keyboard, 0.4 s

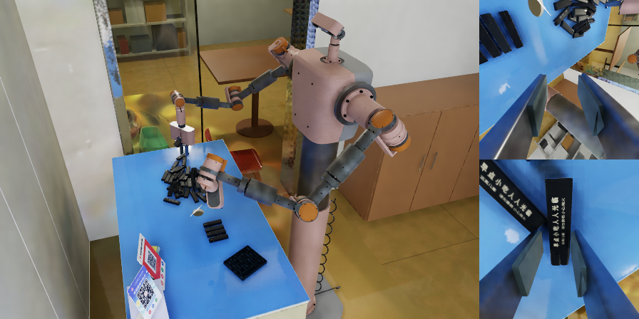R -289 1118 1695, 0 100 -1, -80 0 60, 25. L -74 923 1143, 10 69 72, -10 -71 70, 29. Camera 1141, 0 56 83, 100 0 0

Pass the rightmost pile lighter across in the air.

R> d3 f2 w1 x1
